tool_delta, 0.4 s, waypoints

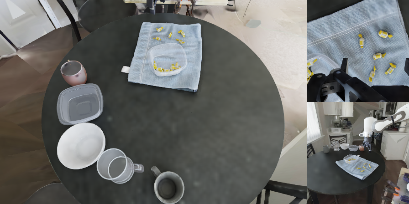R 20 499 728, 0 100 0, 49 0 87, 88. Camera 676, 0 89 45, 100 0 0

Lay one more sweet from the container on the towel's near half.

done
